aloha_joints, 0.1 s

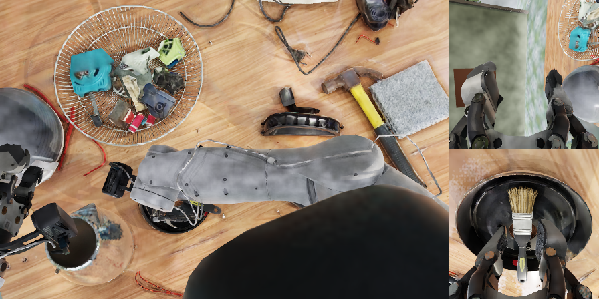R joints -31 -95 -1 -53 -30 16 68, 362 81 31, 5 5 -100, 76 -65 0, 37. L joints 108 -11 -87 -120 103 7 5, 443 255 355, 79 -56 -24, -30 -3 -95, 59. Camera 180 26 1110, 21 -9 -97, -39 -92 0
[1.884, -0.188, -1.522, -2.091, 1.802, 0.119, 0.082, 0.49, -0.538, -1.665, -0.012, -0.926, -0.530, 0.287, 1.186, 0.31]

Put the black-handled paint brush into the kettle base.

[1.884, -0.188, -1.522, -2.091, 1.802, 0.119, 0.082, 0.50, -0.520, -1.646, -0.007, -0.979, -0.527, 0.310, 1.216, 0.32]
